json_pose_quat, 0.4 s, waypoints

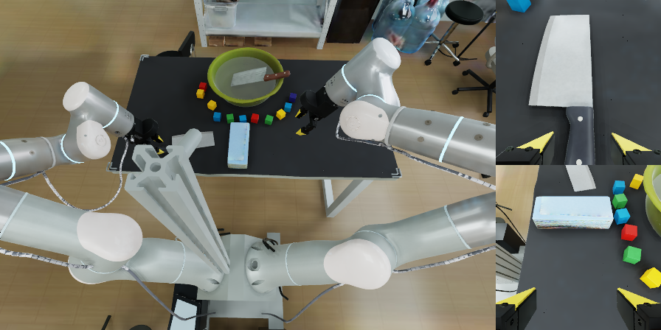R 486 -224 173, 0 50 -86, 100 -1 -1, 69. L 455 334 46, 10 -43 -90, -97 -22 0, 50. Camera -100 -32 959, 46 0 -89, 2 -100 1
{"right": {"position": [0.486, -0.224, 0.173], "rotation": [0.186, -0.685, -0.680, -0.183], "gripper": 0.069}, "left": {"position": [0.455, 0.334, 0.046], "rotation": [0.142, 0.762, -0.606, 0.177], "gripper": 0.050}}

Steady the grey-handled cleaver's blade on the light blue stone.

{"right": {"position": [0.486, -0.224, 0.172], "rotation": [0.186, -0.686, -0.679, -0.183]}, "left": {"position": [0.460, 0.322, 0.017], "rotation": [0.143, 0.762, -0.606, 0.176]}}
